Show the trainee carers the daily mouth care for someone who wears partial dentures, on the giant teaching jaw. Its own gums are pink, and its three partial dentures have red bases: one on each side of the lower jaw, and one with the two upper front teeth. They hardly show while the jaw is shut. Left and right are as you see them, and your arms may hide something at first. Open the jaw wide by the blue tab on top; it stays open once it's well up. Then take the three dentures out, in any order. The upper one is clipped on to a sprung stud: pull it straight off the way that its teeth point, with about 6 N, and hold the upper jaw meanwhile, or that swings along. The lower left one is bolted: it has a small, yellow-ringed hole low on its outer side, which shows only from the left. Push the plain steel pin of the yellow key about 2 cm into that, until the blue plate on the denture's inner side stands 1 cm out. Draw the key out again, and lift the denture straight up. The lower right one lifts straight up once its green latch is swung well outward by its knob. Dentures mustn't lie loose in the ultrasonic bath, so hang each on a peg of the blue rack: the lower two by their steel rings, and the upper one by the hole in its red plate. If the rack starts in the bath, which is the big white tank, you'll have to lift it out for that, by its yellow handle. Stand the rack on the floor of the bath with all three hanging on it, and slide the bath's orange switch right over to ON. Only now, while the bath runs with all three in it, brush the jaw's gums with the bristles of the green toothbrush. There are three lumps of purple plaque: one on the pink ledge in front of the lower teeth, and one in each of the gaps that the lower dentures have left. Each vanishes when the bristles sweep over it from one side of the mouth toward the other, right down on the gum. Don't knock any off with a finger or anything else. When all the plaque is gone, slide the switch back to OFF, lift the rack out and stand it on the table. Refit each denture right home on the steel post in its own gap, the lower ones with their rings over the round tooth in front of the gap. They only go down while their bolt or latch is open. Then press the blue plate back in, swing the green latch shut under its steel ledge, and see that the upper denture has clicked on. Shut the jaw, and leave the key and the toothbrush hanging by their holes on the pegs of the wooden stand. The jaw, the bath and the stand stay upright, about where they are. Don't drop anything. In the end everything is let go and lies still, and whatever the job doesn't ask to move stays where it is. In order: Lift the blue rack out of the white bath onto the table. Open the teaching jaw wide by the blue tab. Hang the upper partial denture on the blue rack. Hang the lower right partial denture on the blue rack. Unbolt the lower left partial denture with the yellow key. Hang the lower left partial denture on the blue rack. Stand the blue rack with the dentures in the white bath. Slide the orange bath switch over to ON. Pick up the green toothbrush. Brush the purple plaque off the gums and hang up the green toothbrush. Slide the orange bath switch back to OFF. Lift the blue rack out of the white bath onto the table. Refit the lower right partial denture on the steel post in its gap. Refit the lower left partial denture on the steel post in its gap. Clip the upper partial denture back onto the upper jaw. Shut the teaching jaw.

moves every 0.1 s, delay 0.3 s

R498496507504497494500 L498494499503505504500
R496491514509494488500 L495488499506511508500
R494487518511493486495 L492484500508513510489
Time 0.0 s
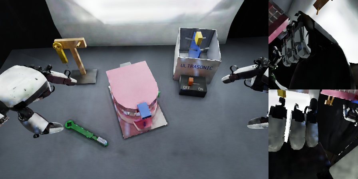C554 R564595308419558492530530409100 L448592307576564508522462590097

R495485519511493487495 L490483502509513511489
R495486520511493487490 L490483501509513511484
R495486521512493487492 L490483501509513511489
R494486522512492487486 L490483501509513511486
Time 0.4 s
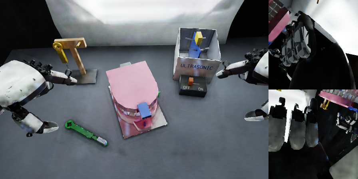C554 R561592314431572493544535417098 L448587306570571502541458581090

R494487523512492487489 L490482501509513511490
R496488525513493487483 L490483501509513511487
R496490526513493488488 L490483501509513511491
R494492525512492488484 L490483501508513511492
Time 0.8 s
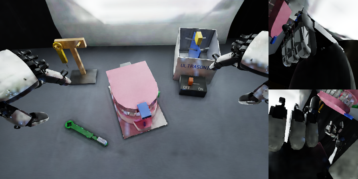C554 R558587321446584499560538430083 L446580305560580499560456566073

R493493525512492487489 L491482501508513511495
R493493525513492487484 L491482502509513510500
R493494525513492488489 L490482502509513510500
R494496525513492488485 L492489502506508507500
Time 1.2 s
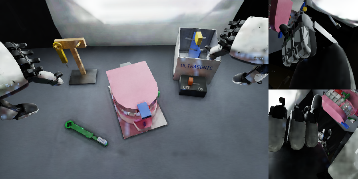C554 R556583330461592510574537444064 L444575304548588497577459549062

R494498525513493487489 L495495503503502503500
R494499524512493487486 L497499502
R494499522512492488490 L498500501
R495500522512492488490 L498500501
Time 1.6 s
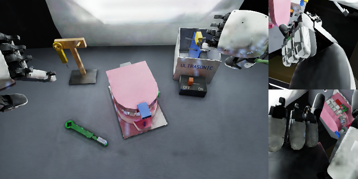C554 R554581340477594524586532459046 L442570304541591500585462536062

R495501522512492487494 L498500501
R494501521513492488500
R493502521513492488500
R495503512506495493500
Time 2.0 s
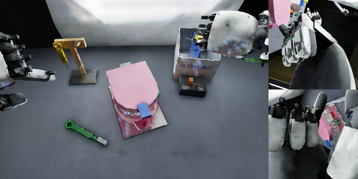C554 R552581348491592538594521474034 L442570304541591500585462536062

R496503511506495494500
R497501512508494494500
R498502513508495494500
R498503507504497496500
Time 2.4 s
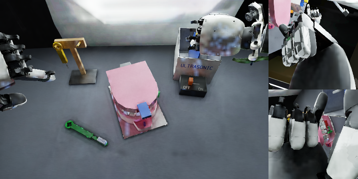C554 R550582354498586550598512485033 L442570304541591500585462536062

R499504505503498497500
R500502506504497496500
R500503507504497496500
R500502508505497496500
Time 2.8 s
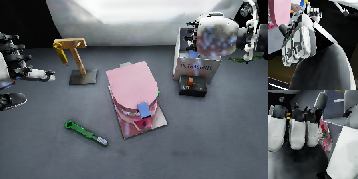C554 R549582358500582558599507491033 L442570304540591500585462536062

R499503508505497496500
R500503505503498497500
R501503502
R501502500
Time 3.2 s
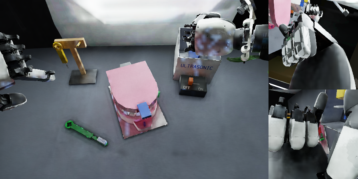C554 R549582361502577564600502495033 L442570304540591500585462536062

R502501500
R503501500
R503501500
R502501500
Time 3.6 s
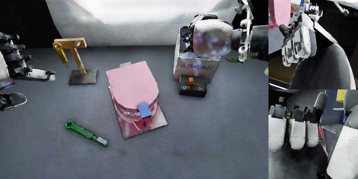C554 R548582361502577564600501496033 L442570304540591500585462536062

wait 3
R500505504
R500509506
R499510507
R497509505
R496505503
R496505502
R497505504
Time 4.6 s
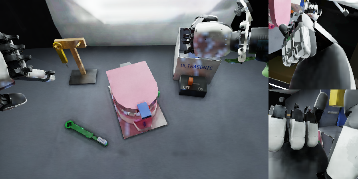C554 R549585363503577564600500495033 L442570304540591500585462536062

R498507505
R498507505
R498504502500500500469
R497502500500500500469
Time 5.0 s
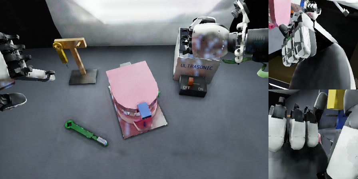C554 R549587365503577564600500496033 L442570304540591500585462536062

R497501500500500500483
R498500500500500501490
R498500499500499501490
R498500499500499500490
